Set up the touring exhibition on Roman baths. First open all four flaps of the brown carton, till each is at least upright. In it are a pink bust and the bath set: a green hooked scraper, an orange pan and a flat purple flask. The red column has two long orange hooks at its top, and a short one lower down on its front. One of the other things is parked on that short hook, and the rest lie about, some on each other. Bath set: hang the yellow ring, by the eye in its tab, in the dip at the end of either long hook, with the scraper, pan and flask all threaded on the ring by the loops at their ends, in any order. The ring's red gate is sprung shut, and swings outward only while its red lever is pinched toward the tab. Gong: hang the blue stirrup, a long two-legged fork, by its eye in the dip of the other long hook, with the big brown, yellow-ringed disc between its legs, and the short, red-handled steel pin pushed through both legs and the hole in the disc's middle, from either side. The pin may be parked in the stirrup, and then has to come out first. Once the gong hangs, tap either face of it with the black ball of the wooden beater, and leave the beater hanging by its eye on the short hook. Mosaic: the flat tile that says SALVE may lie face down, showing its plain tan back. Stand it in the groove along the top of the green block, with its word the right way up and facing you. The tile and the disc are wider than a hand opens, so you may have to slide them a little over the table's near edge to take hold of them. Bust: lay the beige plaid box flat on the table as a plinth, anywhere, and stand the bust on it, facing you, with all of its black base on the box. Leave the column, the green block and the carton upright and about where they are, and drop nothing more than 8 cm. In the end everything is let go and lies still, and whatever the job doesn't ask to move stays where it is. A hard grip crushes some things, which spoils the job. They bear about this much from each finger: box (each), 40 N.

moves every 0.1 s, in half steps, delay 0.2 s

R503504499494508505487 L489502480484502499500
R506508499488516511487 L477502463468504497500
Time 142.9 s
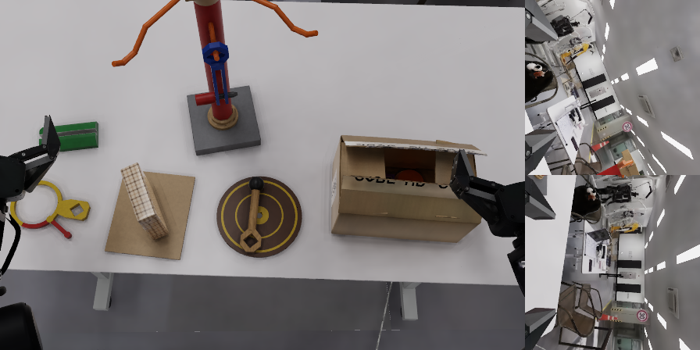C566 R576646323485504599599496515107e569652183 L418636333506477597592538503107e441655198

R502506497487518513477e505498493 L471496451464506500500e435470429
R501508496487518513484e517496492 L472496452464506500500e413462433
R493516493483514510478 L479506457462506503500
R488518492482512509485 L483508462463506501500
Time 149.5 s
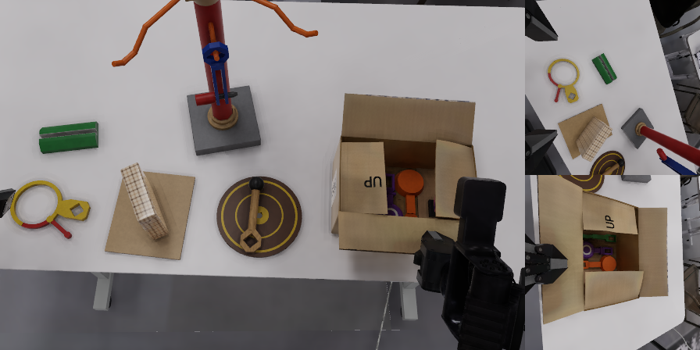C566 R563684298506582557600499490000e595647197 L406663315525584548589500455107e387625212

R491494530
R490490532
R490488536499500502500
R490490529
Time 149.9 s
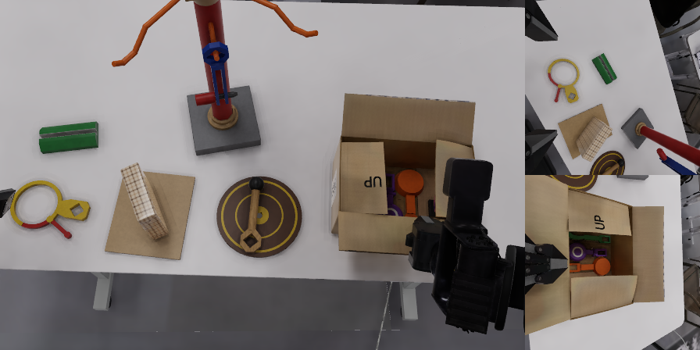C566 R561685305507582556599499490000e593648204 L406663315525584548589500455107e387625212

R493492524
R494494520
R494496515
R493496514
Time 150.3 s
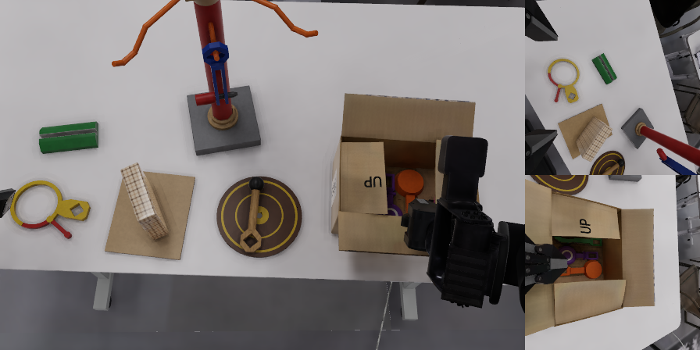C566 R560683310506583556599499490000e591649210 L406663315525584548589500455107e387625212

R494496513
R495494514
R496496509
R495498504
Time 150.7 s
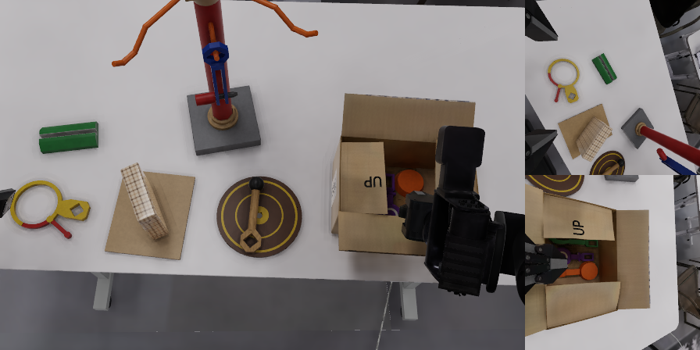C566 R559682314506583556599499490000e590649213 L406663315525584548589500455107e387625212

R496502499
R497500501
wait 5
R501518523497498501514
R504536547493496503507
R508534549494496501500
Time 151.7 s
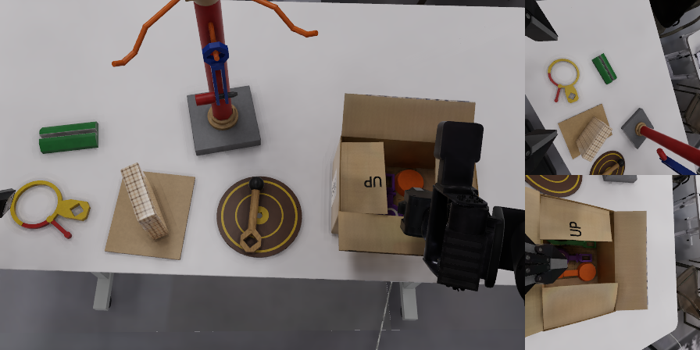C566 R558683316505583555600500491002e590648217 L406663315525584548589500455107e387625212

R508540542491498499500
R506554538488500499500
R502536526493500500505
R501524520494500501520
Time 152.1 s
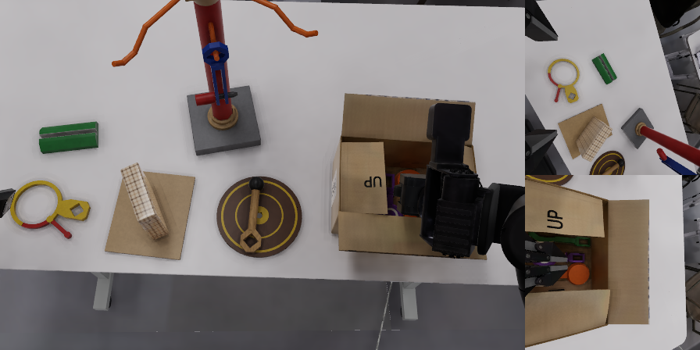C566 R560691324504586551600500492005e589647224 L406663315525584548589500455107e387625212

R501528520494500501519
R501516516497502501534
R500500507500502500526
R501478506506500499536
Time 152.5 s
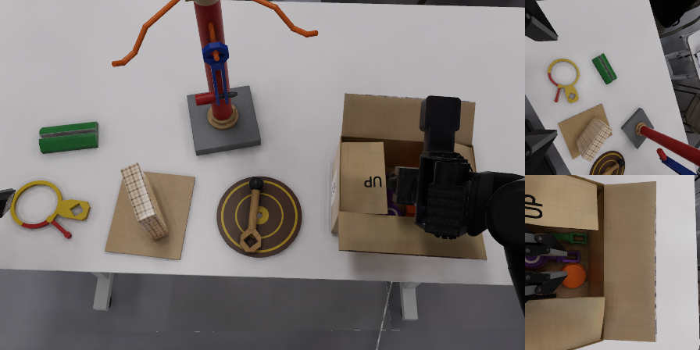C566 R560697328503588547600500492027e588645229 L406663315525584548589500455107e387625212

R502462508508500498524e514496497
R502464508510500500538
R502474511511500498527
R494478508508500498537
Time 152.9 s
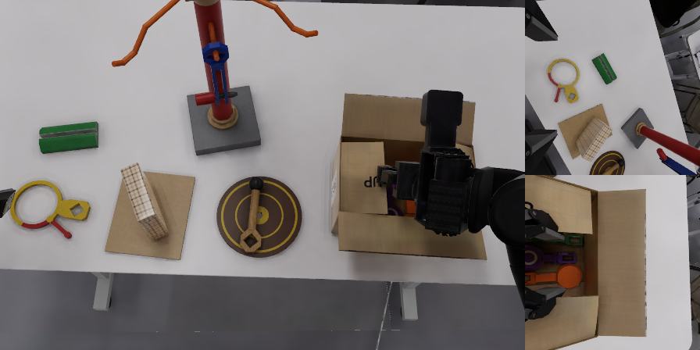C566 R559693329504587550600500492067e589645229 L406663315525584548589500455107e387625212

R487484501506500499529
R468476500503500499514
R456466501
R439466504
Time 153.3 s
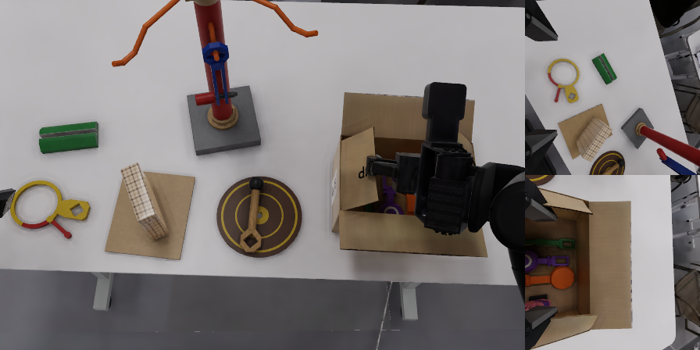C566 R558688331505584555600500492105e588645229 L406663315525584548589500455107e387625212

R436472505
R429496505
R427516504e479500513
R451518501e500496510
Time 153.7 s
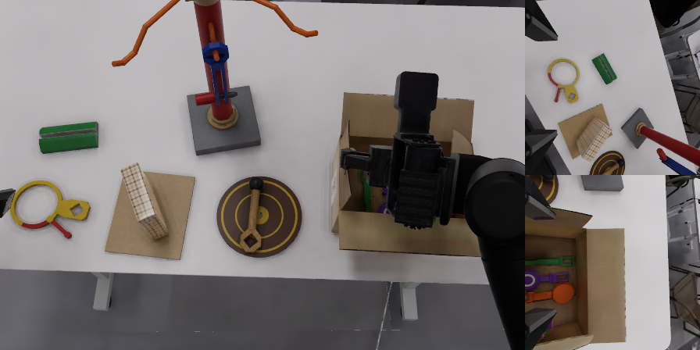C566 R546682332505583555600500491107e582646232 L406663315525584548589500455107e387625212

R467534499
R470552501
R475540495
R520516492
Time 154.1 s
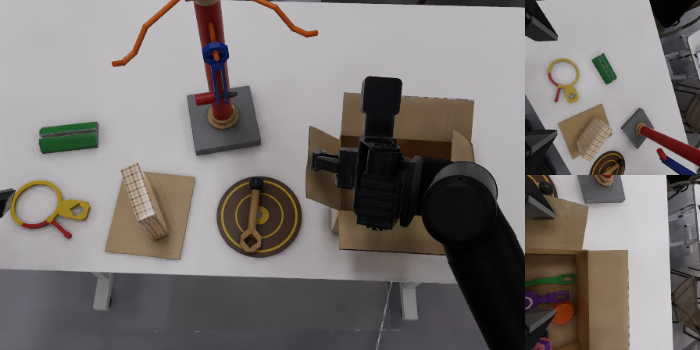C566 R537687333505583556600500491107e579646234 L406663315525584548589500455107e387625212

R561502496e557488491
R583502496e568484486
R554500498
R550496498
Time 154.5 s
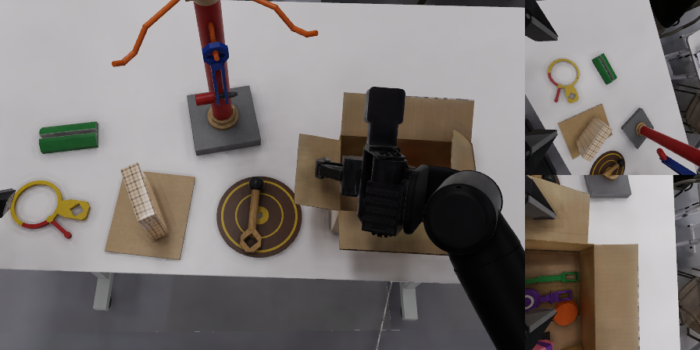C566 R542691331504584555600501492107e583645233 L406663315525584548589500455107e387625212

R561494496
R573494499
R560484497
R555474494
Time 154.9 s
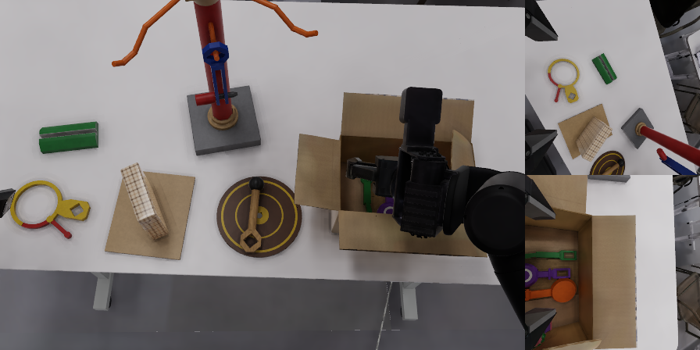C566 R555690331504583555600500492107e593642230 L406663315525584548589500455107e387625212

R558466496
R559464495
R565474493
R573484492
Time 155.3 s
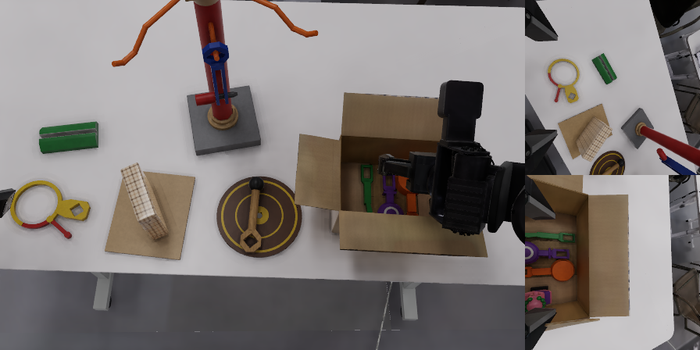C566 R564685330504584555600501492107e599640229 L406663315525584548589500455107e387625212

R574508490
R570528490
R547526491
R522532489
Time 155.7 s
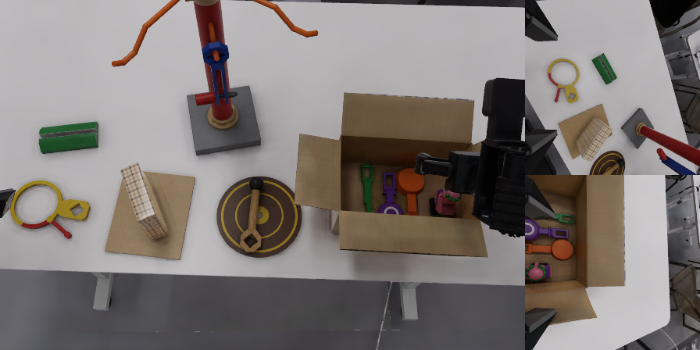C566 R577684329503583556600501493107e606636225 L406663315525584548589500455107e387625212

R505540489
R474530478496500499500
R444508472493500500500
R426494476494498501500e459530503
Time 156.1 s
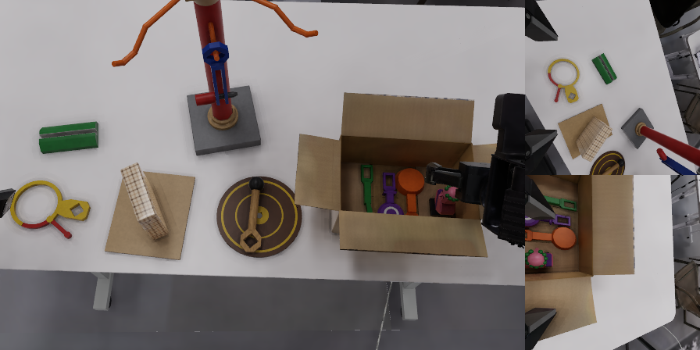C566 R581690327505583555600500492107e607636222 L406663315525584548589500455107e387625212

R448496484e466524504
R456494490498500503500
R465494491
R465494491497500501500
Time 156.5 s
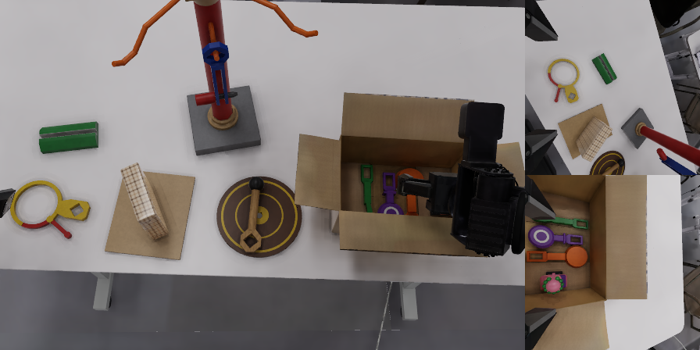C566 R569690323505585552600499492107e601640222 L406663315525584548589500455107e387625212

R471496490
R475496495
R479496495
R482498495499498502500
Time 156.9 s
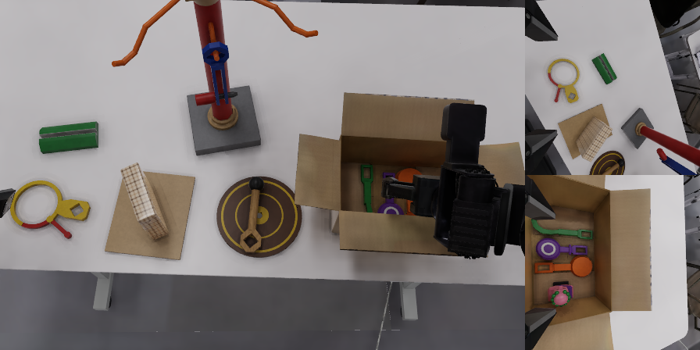C566 R563689321505586550600499492107e598642223 L406663315525584548589500455107e387625212

R485498494
R487498494
R486498495
R488500497
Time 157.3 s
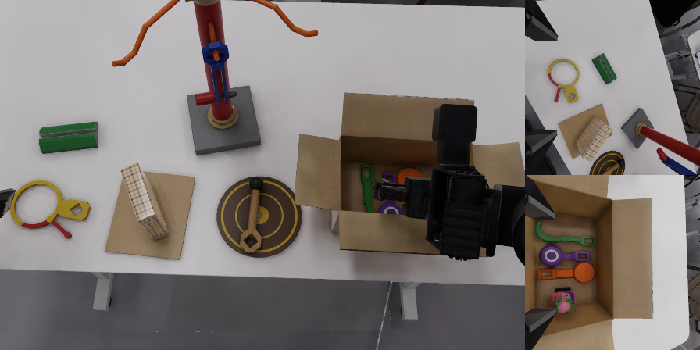C566 R560688320504587550600500492107e596643223 L406663315525584548589500455107e387625212

R492500497
hold
hold
hold
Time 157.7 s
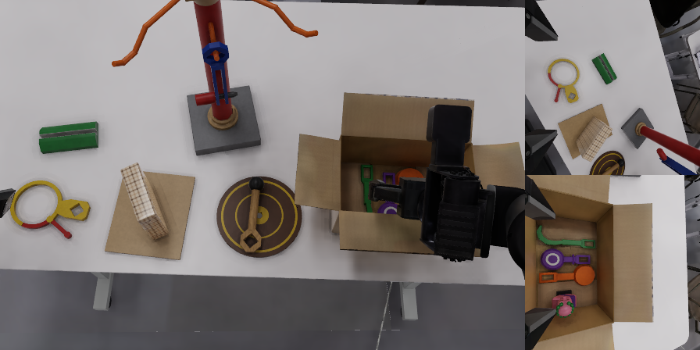C566 R559688320504587550600500493107e595644223 L406663315525584548589500455107e387626212

hold
L529502496507500507491
L561502493516500516491
L580504489519504515493
L552502492510504510500
L553504490510502510492
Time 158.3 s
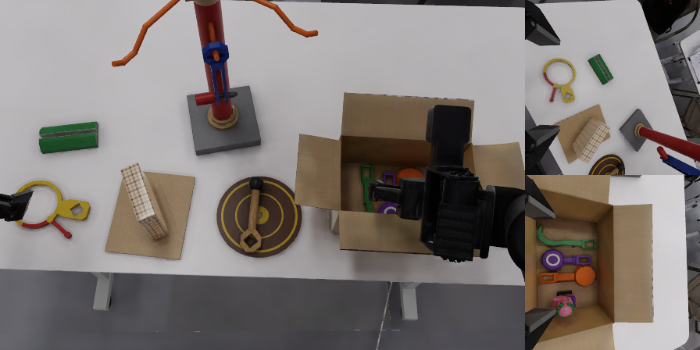C566 R558688320504587550600500492107e595644223 L414664314517581556589512456098e392631210

L562502491516500516492
L582504486516504516494e527524489
L554502491509504508500e511510495
L553506490507504507490
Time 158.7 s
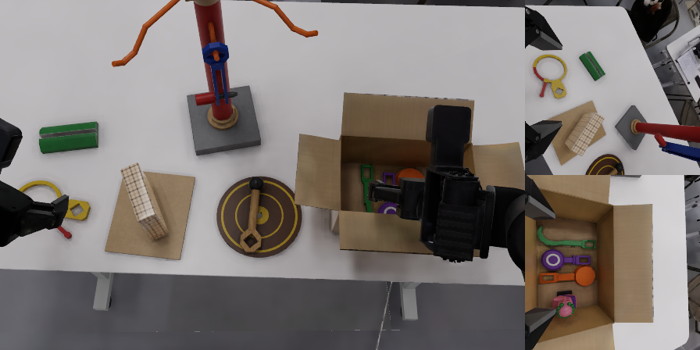C566 R558688320504587550600500492107e595644223 L423664313509577563587524458091e396636208

L561508493511500512491
L583512489512502511493
L552506494507502505500
L551510493503500502491
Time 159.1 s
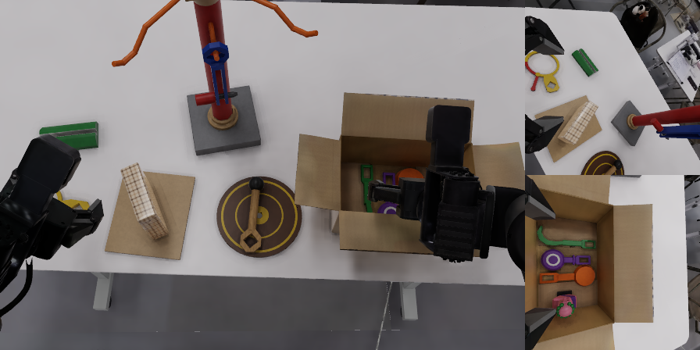C566 R558688320504587550600500492107e595644223 L435665312503573569585535460082e401639208

L558514496505496503491
L578520493503498502494
L572524494500496500491
L572530494498494496492
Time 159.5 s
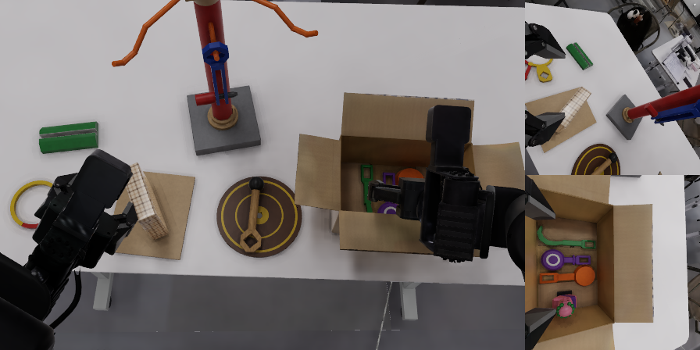C566 R558688320504587550600500492107e595644223 L445668311499570571584539463073e408645209

L567530495496492495494
L564532498493492493492e536516536
L560536500490490490493e545518533
L555536504490488490495
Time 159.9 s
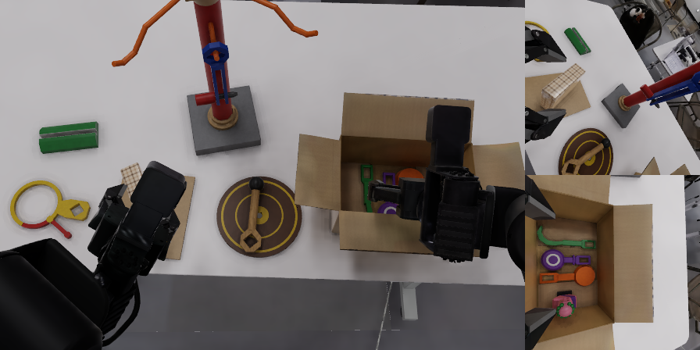C566 R558688320504587550600500492107e595644223 L460674309497571571587537466064e418650212

L560542500487488487491
L562544498485488483492
L558544501487486484495
L558544501486486485492e546508510
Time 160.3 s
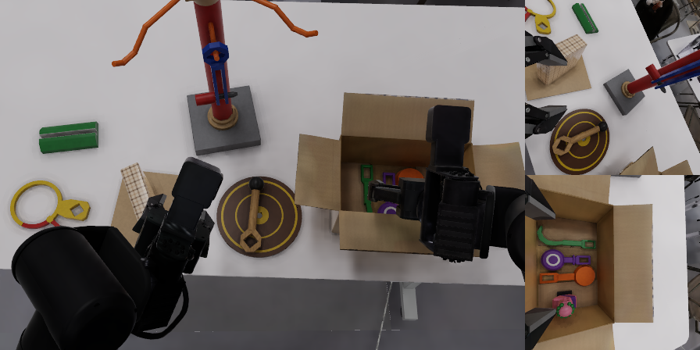C566 R558688320504587550600500492107e595644223 L473683309498577563593525472052e431654216

L559546499484486484492e539504514
L550544501486488485495
L534528499491492489500
L527522499493494493492
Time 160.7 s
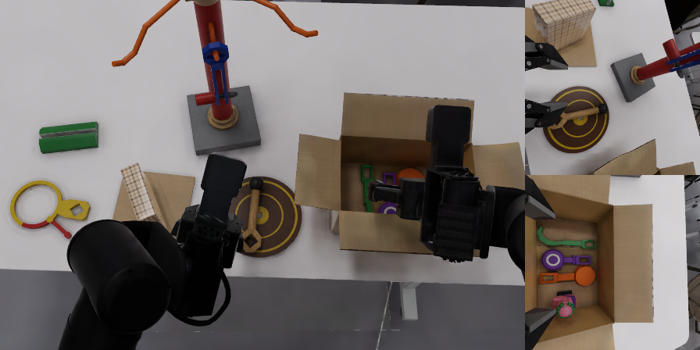C566 R558688320504587550600500492107e595644223 L483691309500583556597514479045e440656217

L526522501493492493492e501500513
L527520499493494493495e492498516
L519518501495496494500
L516514501496496495500
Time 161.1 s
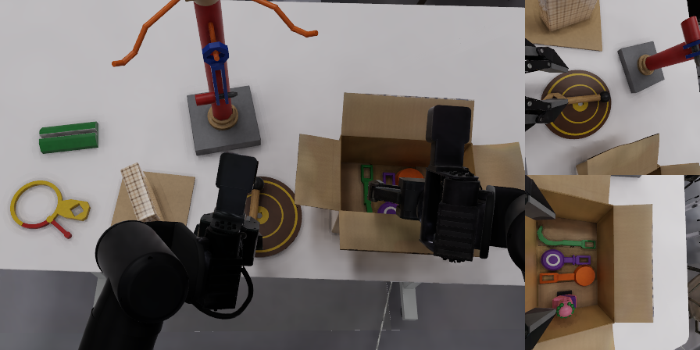C566 R558688320504587550600500492107e595644223 L490696309503586551599506484037e445656219

L516512499496496495500
L514510500496498495500e482498516
L514510500496498495500e472496520
L509512501
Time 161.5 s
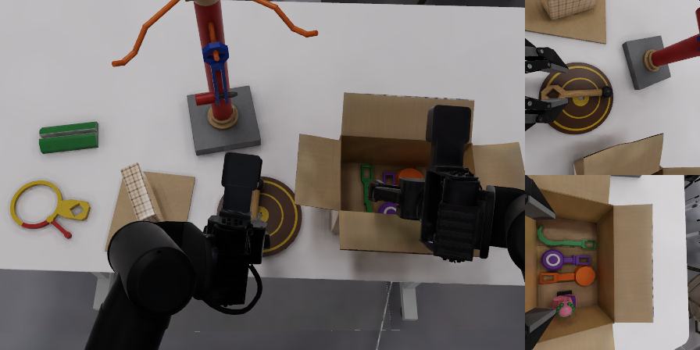C566 R558688320504587550600500492107e595644223 L492698309505587549599502486037e445656220

L513510499497498498500
L507504500
Le486498510
Le482498509
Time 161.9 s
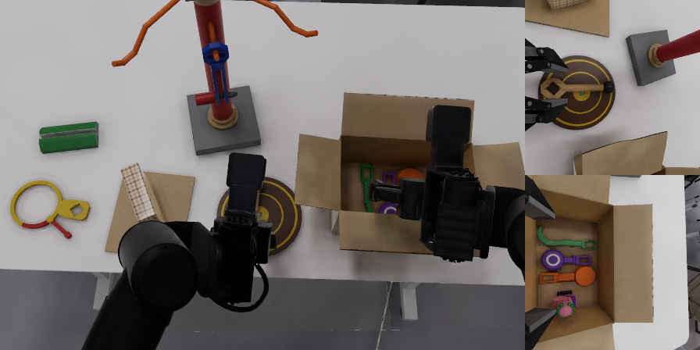C566 R558688320504587550600500492107e595644223 L495700309506588547599500487037e442656222

hold
hold
hold
hold
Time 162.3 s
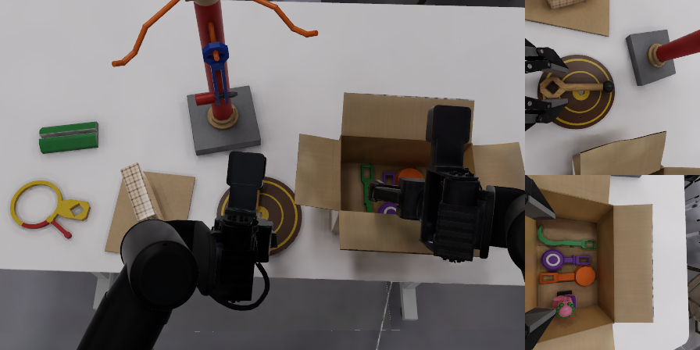C566 R558688320504587550600500492107e595644223 L495700309506588547599500488037e440656224

hold
L502524508500498500500
L505544518500496500500
L506546516
L506538516e478492529
L503532517e474492531
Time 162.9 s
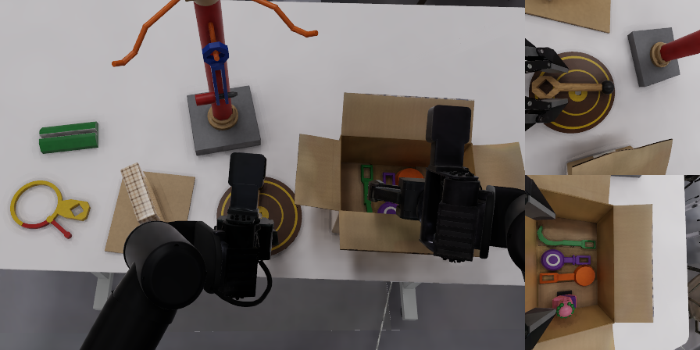C566 R558688320504587550600500492107e595644223 L495705312505588547599500490037e440655225

L499530516
L502518508502500501464
L499506504502498501464
L502500501500500500476
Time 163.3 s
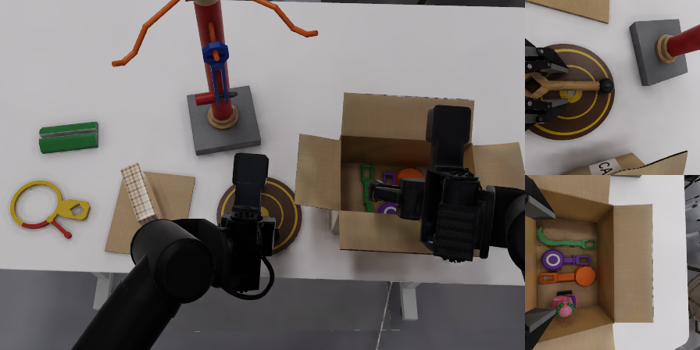C566 R558688320504587550600500492107e595644223 L496712315505588547600500490025e438654229

L499502497500500500487
L499502497500500500487
L499502497500500500487
L501482498
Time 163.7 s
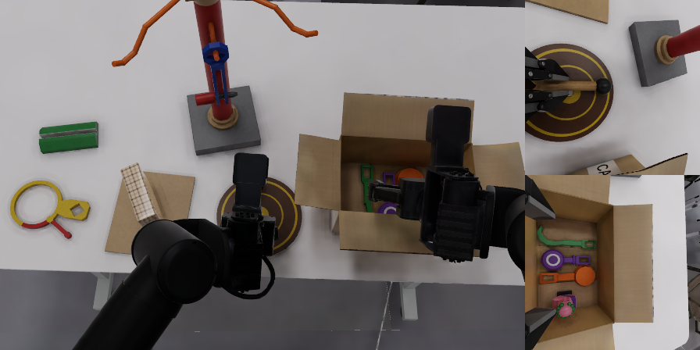C566 R558688320504587550600500492107e595644223 L496712315505588548600500491014e438654229

L501462498
L502446504e485494519
L501444506e483492522
L499466509
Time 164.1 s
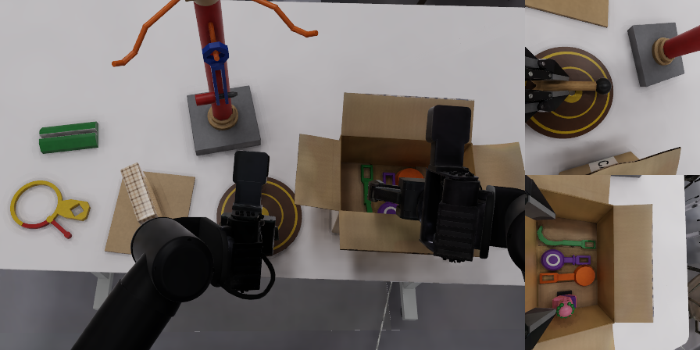C566 R558688320504587550600500492107e595644223 L496707314505588547600500491014e437654230

L504486505
L501496503
L501496503
L501496503
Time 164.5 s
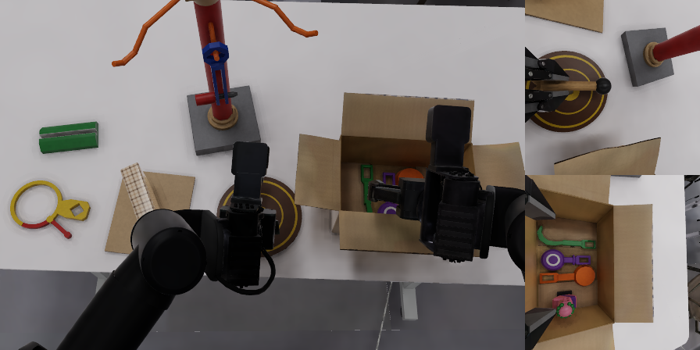C566 R558688320504587550600500492107e595644223 L496703315505588547600500490014e436653232

L499496502
L499496502
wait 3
L471464500503504499490
L442428499506508499490
L425410504509506497490
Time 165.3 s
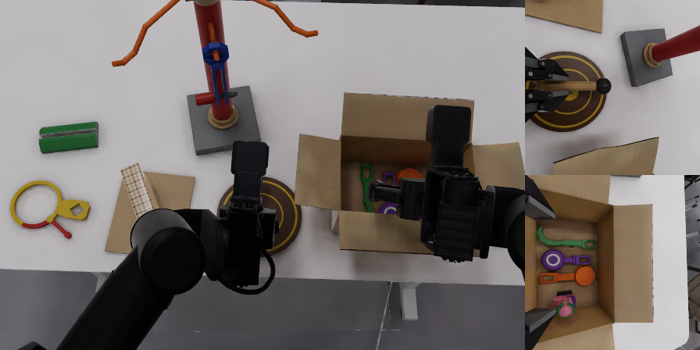C566 R558688320504587550600500492107e595644223 L495701314505588548599500489014e434653231

L427410501509506497490
L426414503510508500490
L426414505510510500490
L423418517510512500490
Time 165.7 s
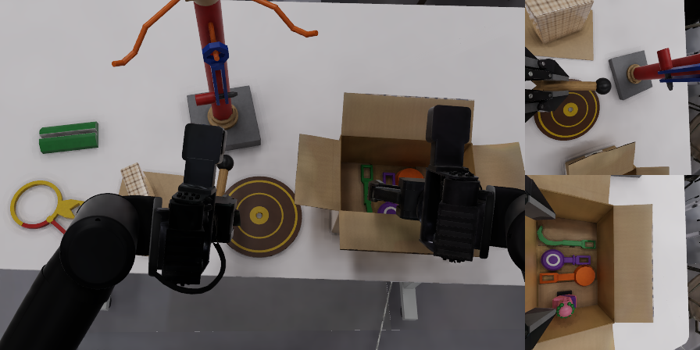C566 R558688320504587550600500492107e595644223 L480682314511585552598498483014e420649231

L421422526511514498490
L430444539510514500490e417438523
L438464545506514502490e424436526
L443476544505514503490
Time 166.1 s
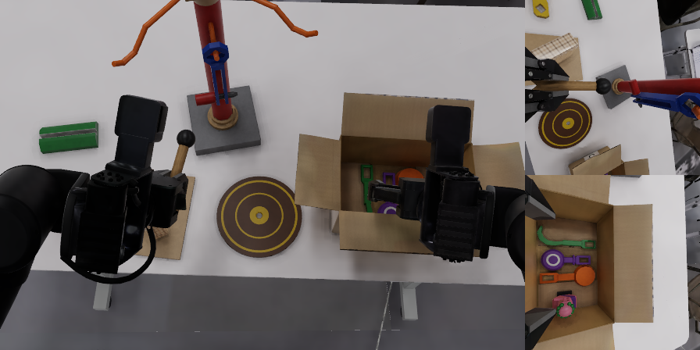C566 R558688320504587550600500492107e595644223 L467668317517581556596498473014e408642233

L446488548503512502490
L447498553501510503490e459448525
L446502555501508503490e458440527
L465502534501504503490
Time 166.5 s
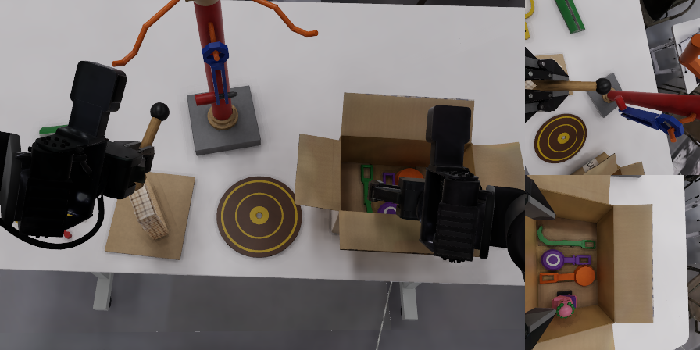C566 R558688320504587550600500492107e595644223 L456664327523580556593499463014e397632237

L471516529498506503490
L466528540496510502490
L455528544498508503490
L462538537498508503490e489472517
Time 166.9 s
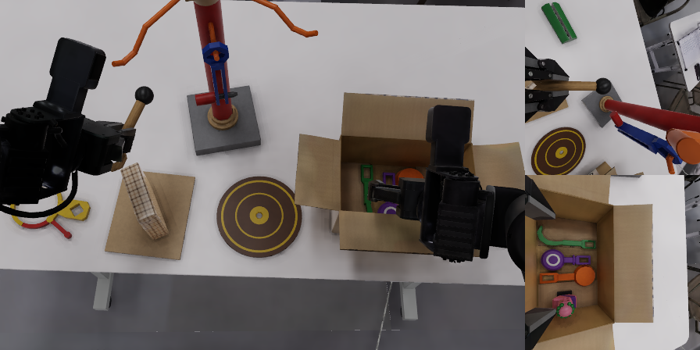C566 R558688320504587550600500492107e595644223 L449666335525581554591501458014e392624241

L465552534496508502490
L468554526493508503490
L472558520495506504490
L475562519496506502490
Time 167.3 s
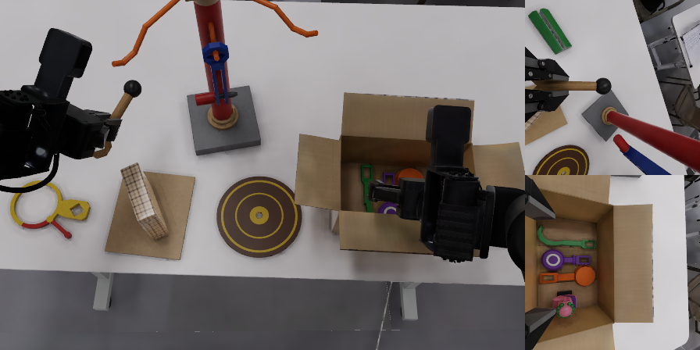C566 R558688320504587550600500492107e595644223 L441674342527582551588501452014e390619244

L477570516493506503490
L477572516493506503490
L481572514494506501490
L479572513494506501490
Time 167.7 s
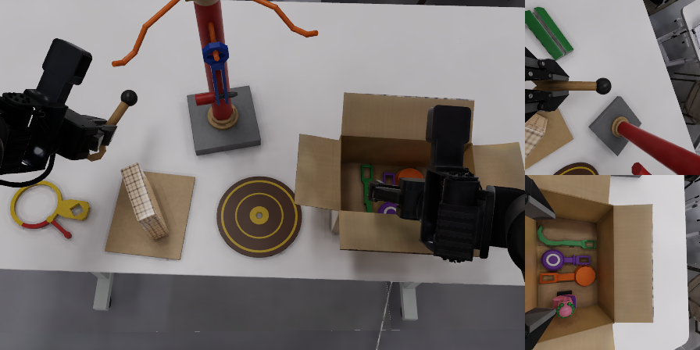C566 R558688320504587550600500492107e595644223 L436687347528584547585501448014e392620247

L487546508
L489542505496502502490
L490546508
L492550504497502501490
